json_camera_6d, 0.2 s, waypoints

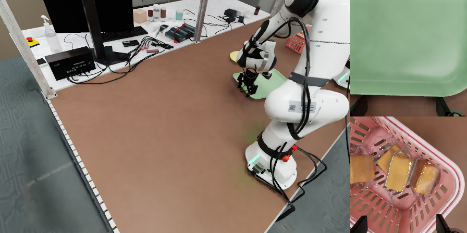R 1200 -780 1591, -12 71 70, 38 -61 69, 88. L 428 -152 1210, -10 67 74, 36 71 -60, 89. Camera 767, 10 -66 -75
{"right": {"position": [1.200, -0.780, 1.591], "rotation": [-0.917, -0.348, 0.194, 0.380, -0.615, 0.691], "gripper": 0.088}, "left": {"position": [0.428, -0.152, 1.210], "rotation": [0.927, -0.208, 0.313, 0.362, 0.714, -0.599], "gripper": 0.089}}

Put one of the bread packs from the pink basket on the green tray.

{"right": {"position": [1.200, -0.781, 1.591], "rotation": [-0.911, -0.361, 0.199, 0.393, -0.613, 0.686], "gripper": 0.088}, "left": {"position": [0.429, -0.152, 1.204], "rotation": [0.920, -0.227, 0.320, 0.380, 0.714, -0.588], "gripper": 0.089}}
